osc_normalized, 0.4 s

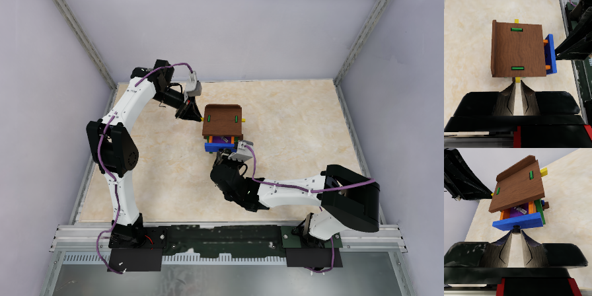R 262 1 152, 97 11 -21, 0 -89 -46, 21. L 397 84 188, -10 -85 -52, -99 6 10, 10. Camera -108 -19 862, 48 3 -88, 0 -100 -3

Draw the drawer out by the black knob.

[0.031, -0.005, 0.004, 0.000, 0.000, 0.000, 0.82, 0.003, 0.005, -0.002, 0.004, -0.009, 0.002, 1.00]
